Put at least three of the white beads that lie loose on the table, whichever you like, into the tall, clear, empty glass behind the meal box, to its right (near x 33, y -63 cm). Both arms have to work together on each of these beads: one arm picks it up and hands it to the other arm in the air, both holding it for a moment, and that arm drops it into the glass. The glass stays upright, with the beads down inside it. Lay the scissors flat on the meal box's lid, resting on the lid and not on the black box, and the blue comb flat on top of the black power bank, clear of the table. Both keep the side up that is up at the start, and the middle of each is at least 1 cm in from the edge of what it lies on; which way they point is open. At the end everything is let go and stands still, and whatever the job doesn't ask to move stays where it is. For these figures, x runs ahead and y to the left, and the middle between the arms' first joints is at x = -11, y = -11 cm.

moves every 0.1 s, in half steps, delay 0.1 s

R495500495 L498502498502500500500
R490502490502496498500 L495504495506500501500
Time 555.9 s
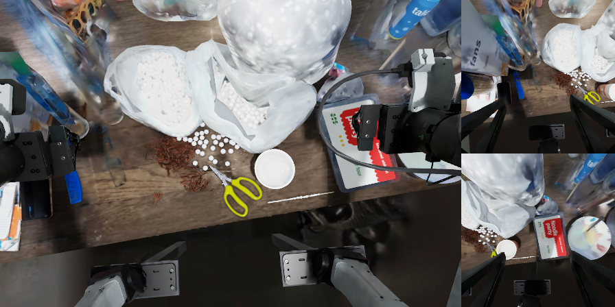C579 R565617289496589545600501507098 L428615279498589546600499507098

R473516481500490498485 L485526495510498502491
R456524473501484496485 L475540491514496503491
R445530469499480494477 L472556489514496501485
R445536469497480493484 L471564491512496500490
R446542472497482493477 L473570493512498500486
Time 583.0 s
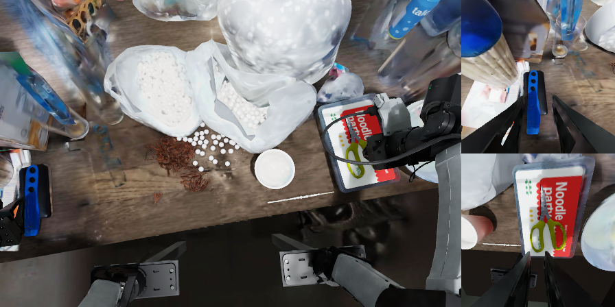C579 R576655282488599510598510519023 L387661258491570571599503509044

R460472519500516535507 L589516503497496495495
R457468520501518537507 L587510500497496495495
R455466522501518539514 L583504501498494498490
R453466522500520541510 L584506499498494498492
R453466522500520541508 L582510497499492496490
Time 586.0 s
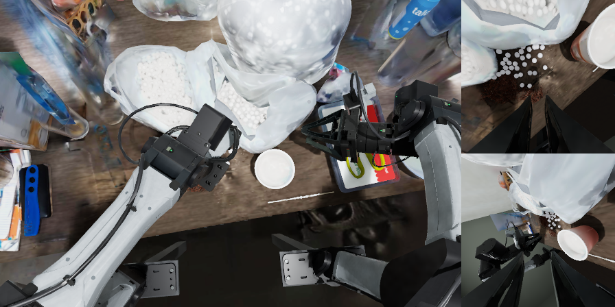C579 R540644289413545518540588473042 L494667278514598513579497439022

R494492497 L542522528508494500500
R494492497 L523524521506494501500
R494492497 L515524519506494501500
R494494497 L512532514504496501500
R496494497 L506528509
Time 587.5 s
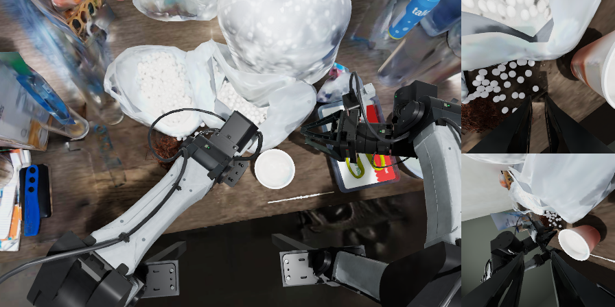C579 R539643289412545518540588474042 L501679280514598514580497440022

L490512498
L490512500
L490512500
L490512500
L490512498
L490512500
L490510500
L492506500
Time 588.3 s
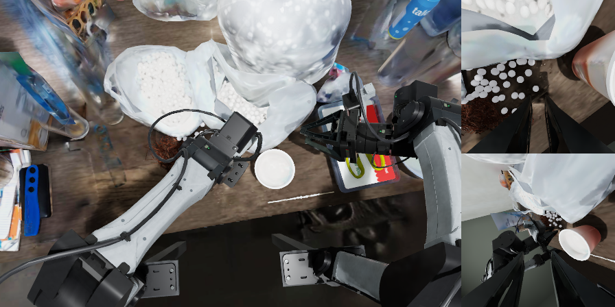C579 R539643289412545518540588474042 L501680280513598514580497441022

L492506500
L492506500
L492506500
L492506500
L492506500
L494504501
L496502501
hold
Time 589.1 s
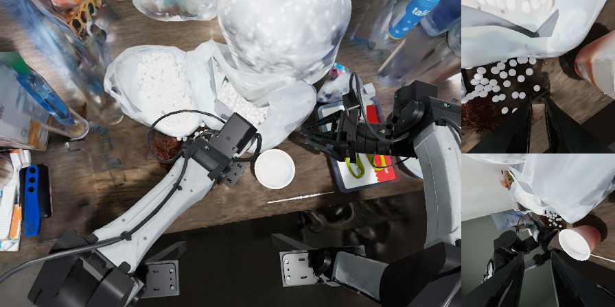C579 R539643289412545518540588474042 L500681280512598514580498441022

hold
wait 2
L500504502
L500508502
L500518500
L500524500
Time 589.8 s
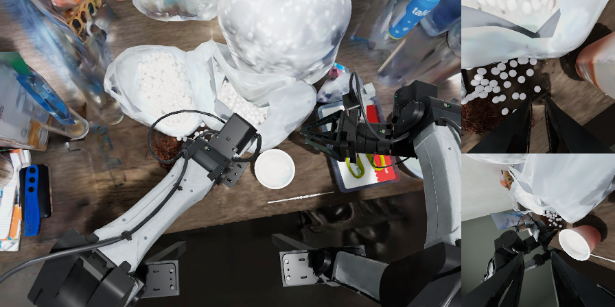C579 R539643289412545518540588474042 L500682280512598515581499441022

L498528498
L498522498
L498520500
L500518500
L498520500
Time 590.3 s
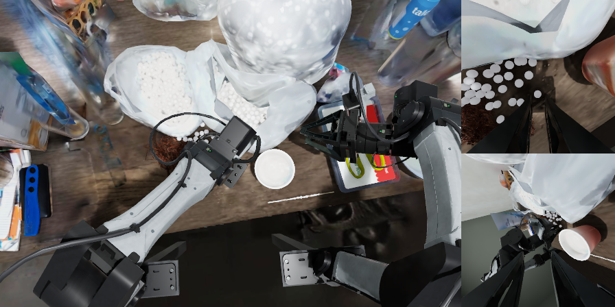C579 R539643289412545518540588474042 L500686280512598515581499441022

L498516498
L498512498
L498506500
L500504500
hold
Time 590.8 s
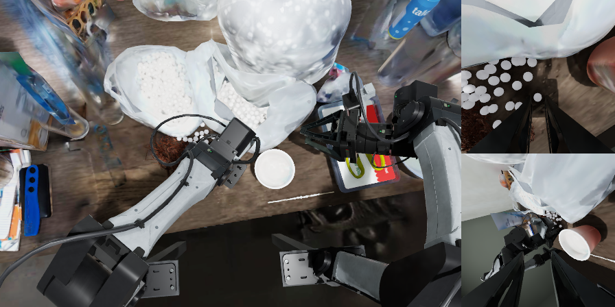C579 R539643289412545518540588474042 L500688280512598514581499441022

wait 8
L500500500500500500495
L500500500500500500495
L500500500500500500495
L500498500500500500495
L500498500500500500495
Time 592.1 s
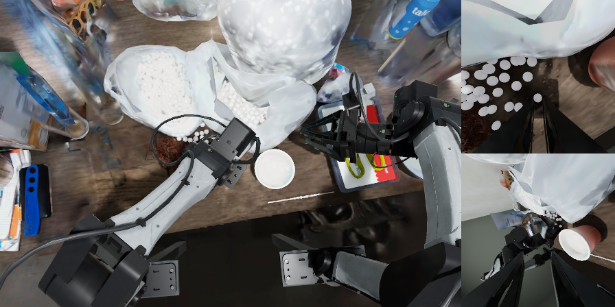C579 R539643289412545518540588474042 L500689280512598514581499441015

L500498500500500500495
L500498500500500500495
L500498500500500500495
L500498500500500500495
L500498500500500500495
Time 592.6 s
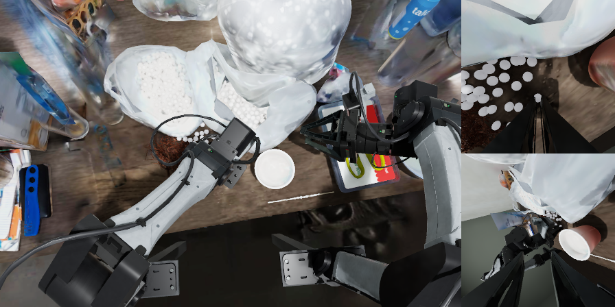C579 R539643289412545518540588474042 L500689280512598514581499441010

L500498500500500500495
L500498502500500500509
hold
L505488507502500498500
L508476512505500497500
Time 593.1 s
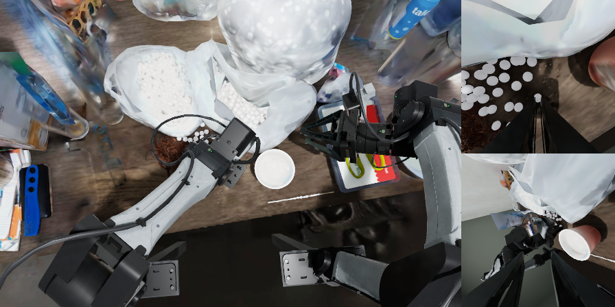C579 R539643289412545518540588474042 L500689280512598514581499441010

L512440514507500493500
L517404517508502489500
L528370522512504480500
L540346524516506468500
L552358524520510457500
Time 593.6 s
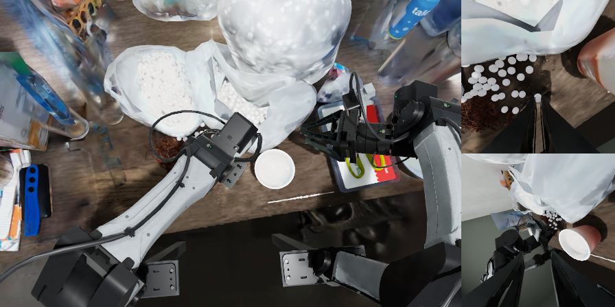C579 R539643289412545518540588474042 L501676280513598513580498440010

L559376521520514449500
L557412511516516448500
L557434502514518448500
L556442496512520447500
L551446489510520449500
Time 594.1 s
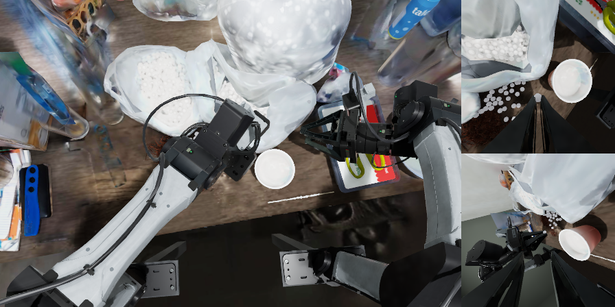C579 R539643289412545518540588474042 L510662284540589523573485433010

L552440492510520449500
L551434489510520447500
L551432489510520447500
L549434487508518447500
L549442487506520448500
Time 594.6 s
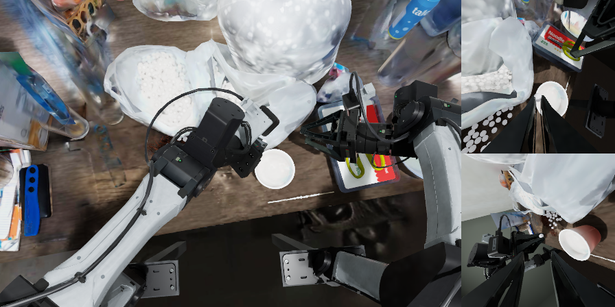C579 R539643289412545518540588474042 L522653287570566527556471422010

L548448485501520451500
L530464483496516467500
L528476481493514470500
L529484485495514473500
L529488487495514475500
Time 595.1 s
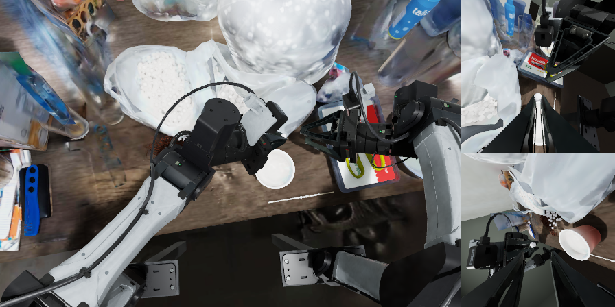C579 R539643289412545518540588474042 L530645288585546524542465416010

L524500482494514480500
L520502481493512484500
L514504482492510488500
L509508483491508492500
L505514485493506497500
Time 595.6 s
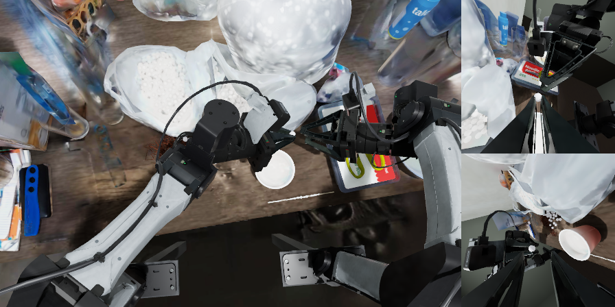C579 R539643289412545518540588474042 L533644288591536521535462414010

L502514490494502499500
L500510498498498500500
L500506500
L500506500
L500506498
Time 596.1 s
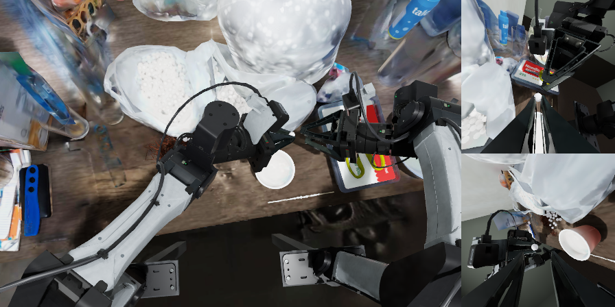C579 R539643289412545518540588474042 L533645288591536521535462415010

L501506496
L501504496
L501504496
L501504496
L501504496
L501502496
L499502496
L499504494
L501502494
L501500496
hold
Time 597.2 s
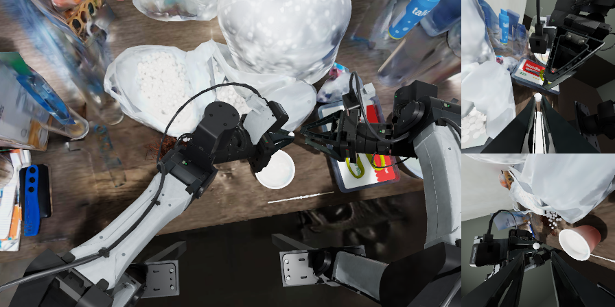C579 R539643289412545518540588474042 L533646288591536522536461415010

L501500496
hold
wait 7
R496498501
R491496502
R481500505502500502500
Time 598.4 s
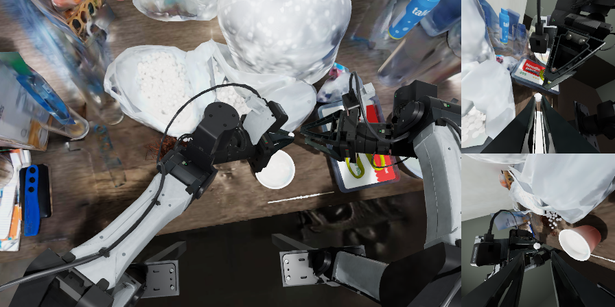C579 R539643289412545518540588474042 L533646288591536522536461415010

R475504505
R471508501
R479512492489502506500
R483516491487504506500
R485518493491502504500
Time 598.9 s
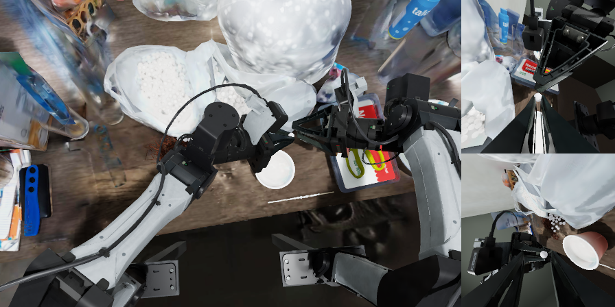C579 R535642292412544520540589479042 L533646288591536521535460415010

R483516493491502504500
R489514492489502502500
R494512491489502502500
R498518491490502500500
R500524492490500500500
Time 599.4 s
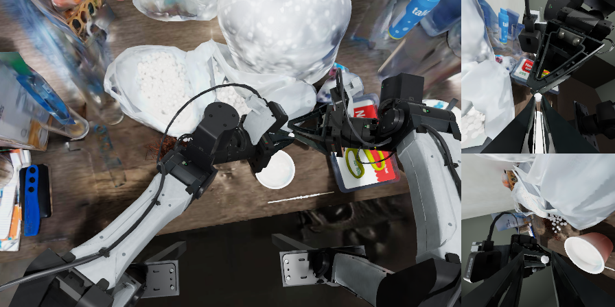C579 R533643292412544520539589478042 L533646288591536521535460415010

R500524492490500500500
R500524492490500498500
R500524492490500498500
R500524490490500500500
R502524490490500500500
R501524492490500498500
R501524492490500498500
R500524492490500498500
R501524492490500498500
R501524492490500498500
R501524492490500498500
R501524492490500498500
R501524492490500498500
R501524492492500500500
R501520494492500500500
R501512496
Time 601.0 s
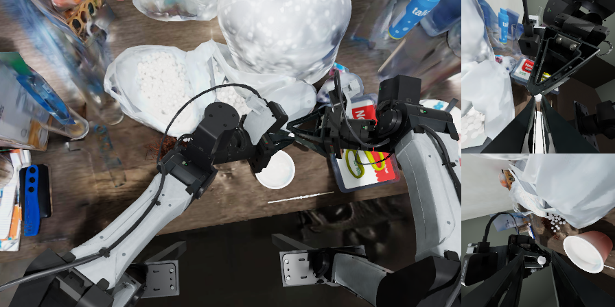C579 R533645291412544519540588475042 L533646288591536521535460415010

R502506500
R502506500
R502506500
R502506500
R502506500
R502506500
R502504500
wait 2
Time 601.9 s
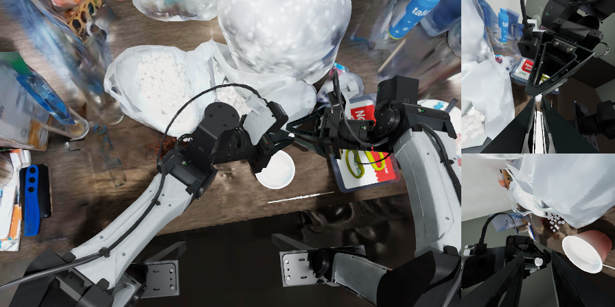C579 R533646291412545518540588474042 L533646288591536521535460415010

hold
R500502500500500500495
R500502500502500500495
R500502500500500500495
R500500498500500500495
R500500500500500500495
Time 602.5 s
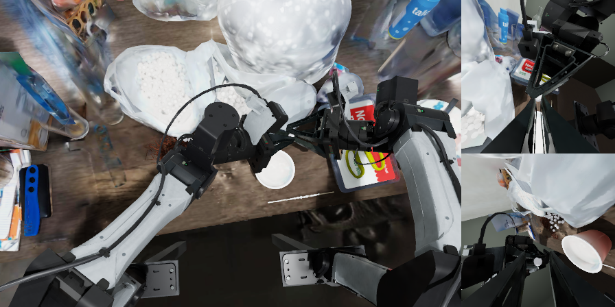C579 R533646291412545518540588474035 L533646288591536521535460415010

R500500500502500498495
R500500500500500500495
R500500500500500500495
R500498500500500500495
R500498500500500500495
